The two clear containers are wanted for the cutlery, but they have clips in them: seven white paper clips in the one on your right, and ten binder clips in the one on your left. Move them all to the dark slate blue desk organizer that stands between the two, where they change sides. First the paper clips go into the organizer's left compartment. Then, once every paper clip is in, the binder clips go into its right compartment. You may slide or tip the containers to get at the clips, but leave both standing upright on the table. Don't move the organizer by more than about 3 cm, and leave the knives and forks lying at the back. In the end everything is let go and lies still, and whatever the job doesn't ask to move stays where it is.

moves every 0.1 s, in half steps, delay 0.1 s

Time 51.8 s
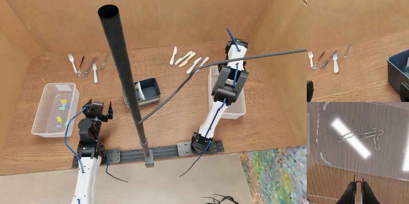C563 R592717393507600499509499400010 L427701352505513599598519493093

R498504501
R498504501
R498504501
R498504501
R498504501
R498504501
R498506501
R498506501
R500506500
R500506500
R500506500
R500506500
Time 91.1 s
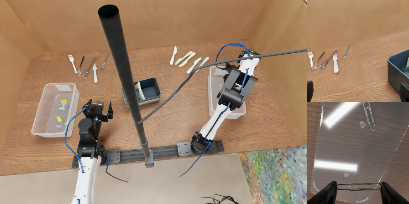C563 R602721382497600502598503519049 L427701352505513599598519493093

R500474509508498498500
R499490503
hold
hold
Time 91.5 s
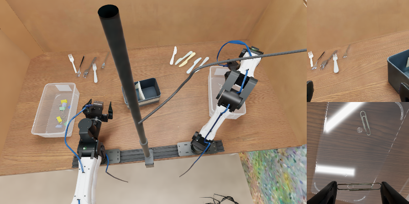C563 R602717384498600507598500520049 L427701352505513599598519493093

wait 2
R487478496
R472456494
R450452494503492496500
R433456496504482495500
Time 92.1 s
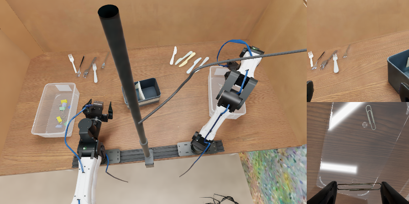C563 R600714382497600505598502520049 L427701352505513599598519493093

R413478488501474497500
R404506475494470501500
R404520471492470502500
R404520471492468502500
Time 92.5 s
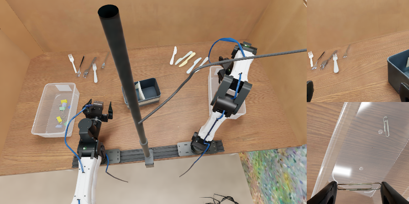C563 R588707381498600508595499532049 L427701352505513599598519493093

R406516474496468500500
R408516475496468500500
R410516474496468500500
R409518472496468500500
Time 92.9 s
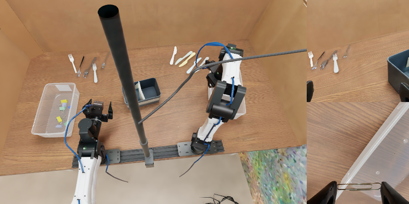C563 R573707377497600507588500548049 L427701352505513599598519493093

R409518472495468498500
R409518472495468498500
R412518473495468498500
R416520471495470498500
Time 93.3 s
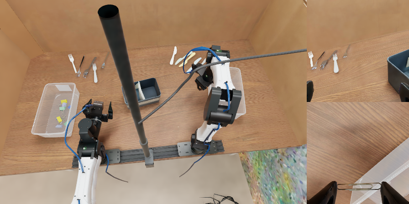C563 R558707374495600506577500563049 L427701352505513599598519493093

R415520470494470496500
R415520470494470496500
R416518469494472496500
R419520470494474496500
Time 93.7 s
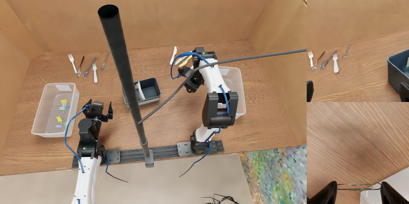C563 R543707372494600505564500577049 L427701352505513599598519493093

R418520468493476495500
R420520467495476494500
R420520467495476494500
R421520469495476494500
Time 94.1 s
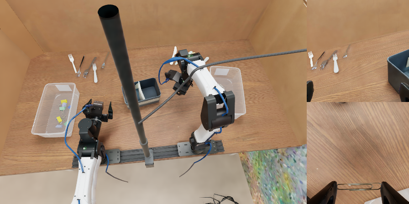C563 R528707368493600504549500587049 L427701352505513599598519493093

R423520472495476494500
R421520478495474494500
R418520486496474493500
R416516489496474493500
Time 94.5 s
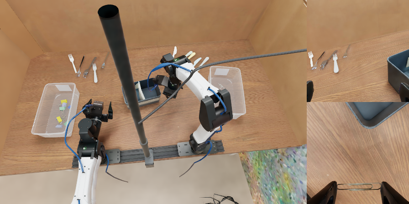C563 R514707364492600502534501594049 L427701352505513599598519493093

R415516492499474494500
R415516492498474492500
R415518492498474492500
R414518499498474492500
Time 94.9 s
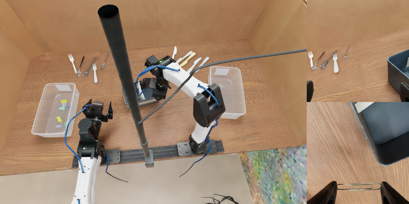C563 R499707362492600501517500598049 L427701352505513599598519493093

R416520503498474492500
R415520505498472492500
R419522513500470491500
R419522521500468491500
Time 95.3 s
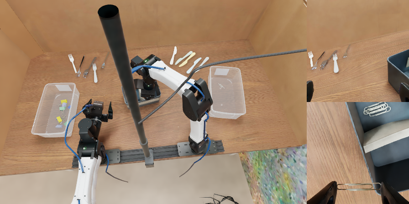C563 R485707363492600500504501600049 L427701352505513599598519493093

R423526535500466491500
R428532544501464493500
R430534547501464493500
R437550544500468491500
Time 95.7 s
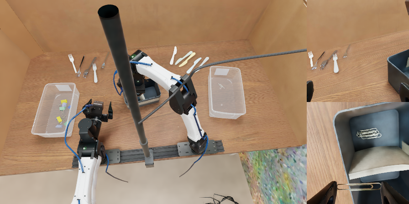C563 R473707369493600499490500600049 L427701352505513599598519493093

R440564540501474493500
R459588521498482492500
R475602508497488490500
R487582497497492490500
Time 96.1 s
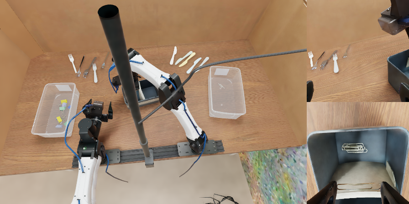C563 R463714378492600500478499598049 L427701352505513599598519493093

R502588486495494487500
R502594483494494488500
R506592481494496488500
R506580481494496488500
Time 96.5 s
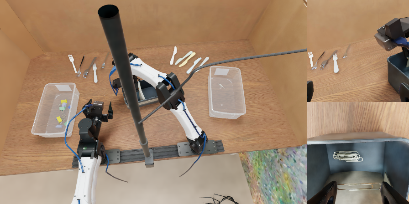C563 R462722379491600500477498597049 L427701352505513599598519493093

R508574480495496487500
R507568483495496487500
R508566480495496487500
R506562481495496489500
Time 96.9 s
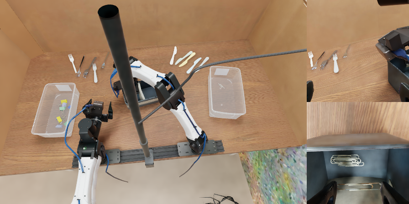C563 R462727379491600500476498597049 L427701352505513599598519493093

R508564480494496488500
R508562480494496488500
R509564482494496488500
R510564479494496488500
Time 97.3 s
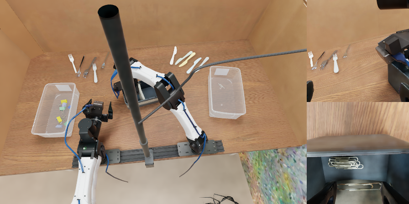C563 R462729379491600501476497597049 L427701352505513599598519493093

R510560479494498488500
R511556481495498487500
R509550482495498487500
R511550481495498487500
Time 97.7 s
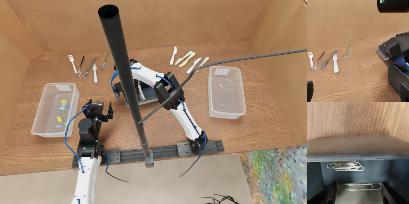C563 R462730379491600501476497597049 L427701352505513599598519493093

R508548480494496488500
R507542483495498489500
R504526491496498493500
R503508496
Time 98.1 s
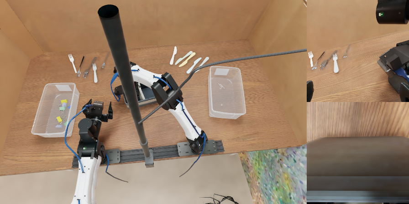C563 R463736377496600498475501597049 L427701352505513599598519493093

hold
hold
hold
R500498500500500500514
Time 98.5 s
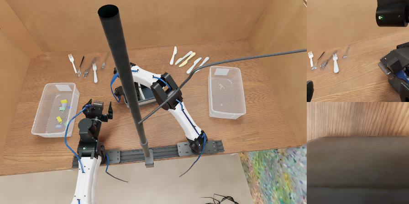C563 R463737377497600498474501597049 L427701352505513599598519493093

R500498500500500500508
hold
hold
hold
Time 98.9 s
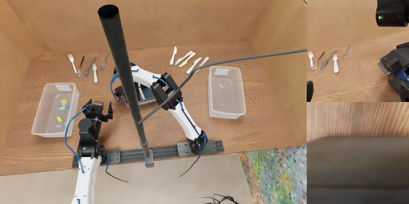C563 R463737377497600498474501597057 L427701352505513599598519493093

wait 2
R498454501
R498410501
R488386511505500506500
R480388517510500511500
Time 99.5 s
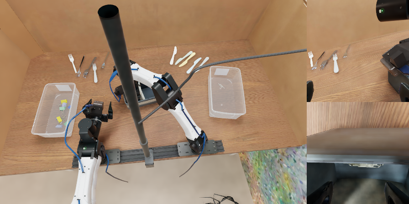C563 R465730375501600494475505597057 L427701352505513599598519493093

R499404516507504510500
R515412517506506508500
R541428519506514508500
R559432528508520512500
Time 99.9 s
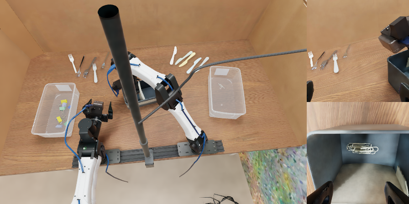C563 R465718375500600495475505597057 L427701352505513599598519493093

R583442529508526512500
R592454529507528510500
R591466523505528509500
R589474520503528510492
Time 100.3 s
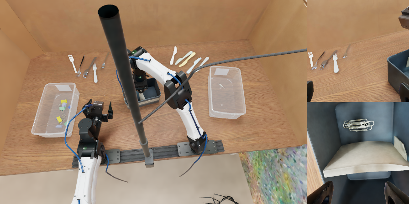C563 R478713379498600497486503599057 L427701352505513599598519493093

R589476520503528510492
R588474518503528510500
R585474517505528511500
R584476515505528511500
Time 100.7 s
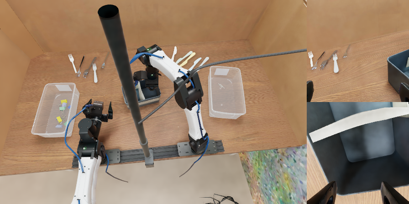C563 R493713381497600497499503600049 L427701352505513599598519493093

R584476515505526511500
R584476515505526511494
R585478517505526511494
R582478516505524511500
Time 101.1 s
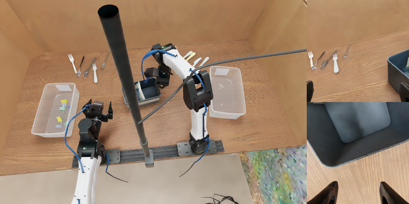C563 R508713384495600498514502599045 L427701352505513599598519493093

R582480516505524511500
R584480515505522511500
R583480513507522510500
R584480515507522510493
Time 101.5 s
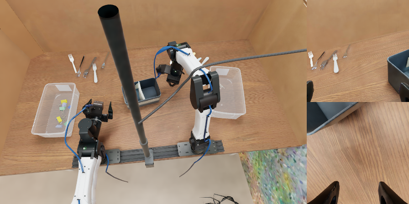C563 R523713386493600499528503596044 L427701352505513599598519493093

R582480514507522510493
R582482514509522509500
R582482514509520509500
R583480513509520509500
